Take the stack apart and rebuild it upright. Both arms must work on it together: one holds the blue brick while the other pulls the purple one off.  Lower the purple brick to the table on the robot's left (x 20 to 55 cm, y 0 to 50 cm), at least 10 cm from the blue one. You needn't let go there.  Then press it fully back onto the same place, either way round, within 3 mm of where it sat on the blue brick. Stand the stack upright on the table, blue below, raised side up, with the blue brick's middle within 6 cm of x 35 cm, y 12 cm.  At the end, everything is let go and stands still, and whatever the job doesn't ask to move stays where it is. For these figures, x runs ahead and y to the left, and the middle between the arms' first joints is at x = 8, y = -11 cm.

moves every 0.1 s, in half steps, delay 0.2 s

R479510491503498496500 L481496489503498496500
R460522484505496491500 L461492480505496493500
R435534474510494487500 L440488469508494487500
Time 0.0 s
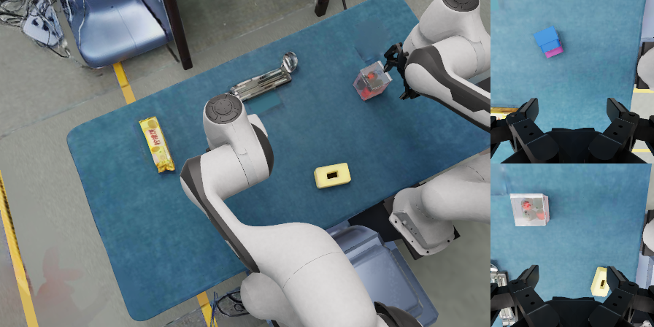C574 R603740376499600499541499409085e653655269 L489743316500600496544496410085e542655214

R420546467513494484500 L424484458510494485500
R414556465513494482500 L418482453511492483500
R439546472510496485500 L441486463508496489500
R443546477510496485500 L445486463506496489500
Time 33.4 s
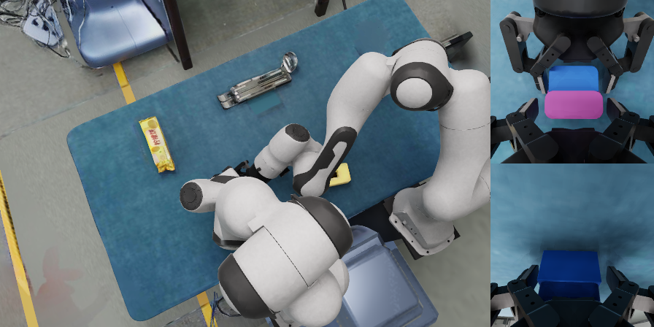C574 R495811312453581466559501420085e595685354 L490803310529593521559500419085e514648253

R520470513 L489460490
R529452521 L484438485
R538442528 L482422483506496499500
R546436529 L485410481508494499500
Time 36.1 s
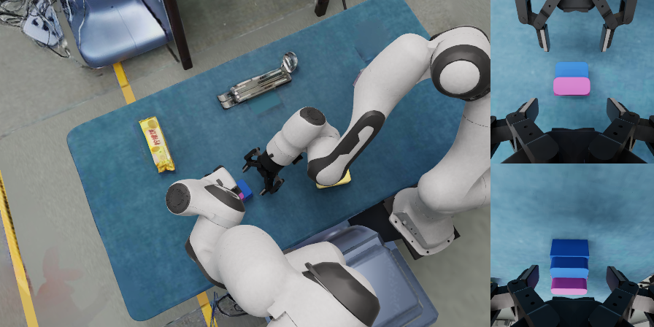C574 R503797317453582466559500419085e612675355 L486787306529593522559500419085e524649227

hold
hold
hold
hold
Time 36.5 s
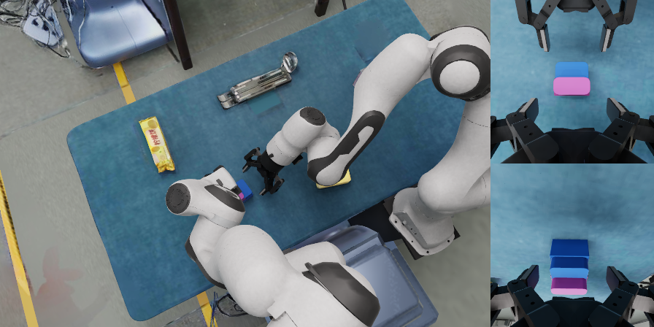C574 R503797317453582466559500419085e612675355 L486787306529593522559500419085e524649227

done
